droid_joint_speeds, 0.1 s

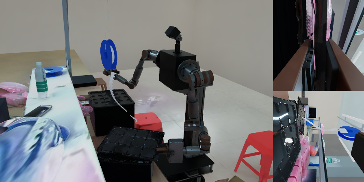R joints -81 69 140 -97 118 120 -147, 384 -373 1148, 2 100 0, -2 0 100, 71. L joints -81 -94 19 -102 -96 78 -6, 390 605 927, 94 -34 -2, 1 -2 100, 10. Camera 950 1734 1774, -32 -88 -34, -94 35 0

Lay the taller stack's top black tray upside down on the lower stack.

[0.00, 0.00, 0.00, 0.00, 0.00, 0.00, 0.00, 0.00, -0.02, -0.01, -0.02, 0.03, 0.01, 0.02, 0.03, 1.00]
